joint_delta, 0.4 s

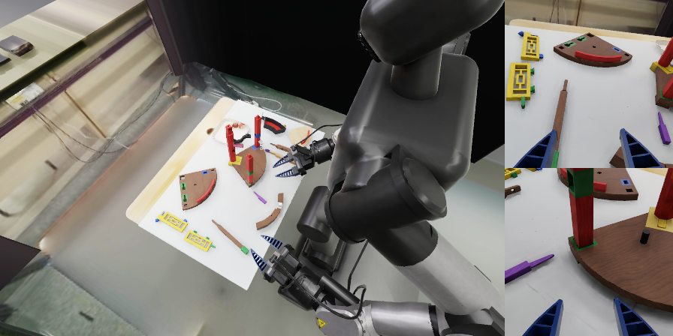R joints 13 -38 50 -106 80 10 2, 245 -47 61, 68 58 -45, 64 -77 0, 40. L joints 58 18 4 -108 -33 -40 34, 166 275 139, 92 -27 -29, -20 -95 26, 49. Camera 104 436 910, 24 -45 -86, -88 -47 0

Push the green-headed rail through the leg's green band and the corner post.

R500500500500500500500501 L441496505594498505586501
